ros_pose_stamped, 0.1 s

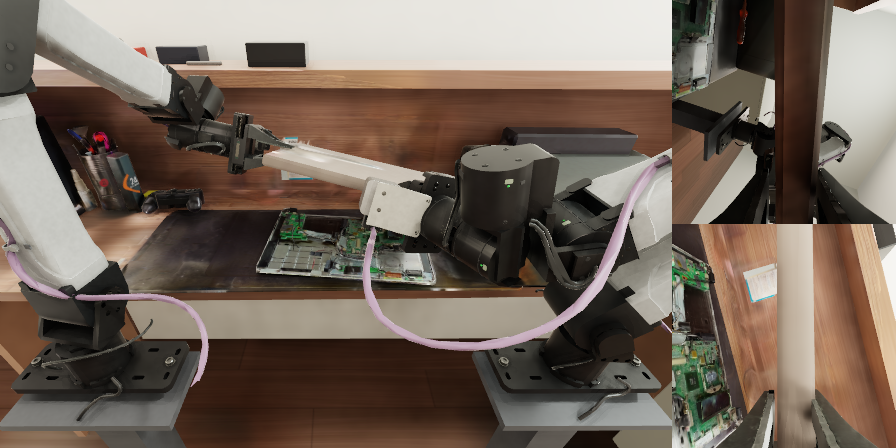R 158 -85 208, 90 42 -10, 22 -24 95, 17. L 286 92 223, -6 -98 -21, 25 -21 94, 23. Camera -249 2 417, 84 0 -54, 0 -100 0
right_pose: {position: {x: 0.1585, y: -0.0855, z: 0.2077}, orientation: {x: 0.490, y: 0.557, z: 0.616, w: 0.266}}
right_gripper: {position: 0.0168}
left_pose: {position: {x: 0.2862, y: 0.0923, z: 0.2232}, orientation: {x: 0.772, y: 0.082, z: -0.102, w: 0.621}}
left_gripper: {position: 0.0227}

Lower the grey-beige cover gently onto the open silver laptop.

right_pose: {position: {x: 0.1585, y: -0.0857, z: 0.2072}, orientation: {x: 0.490, y: 0.558, z: 0.615, w: 0.267}}
right_gripper: {position: 0.0000}
left_pose: {position: {x: 0.2923, y: 0.0903, z: 0.2217}, orientation: {x: 0.778, y: 0.080, z: -0.090, w: 0.616}}
left_gripper: {position: 0.0000}
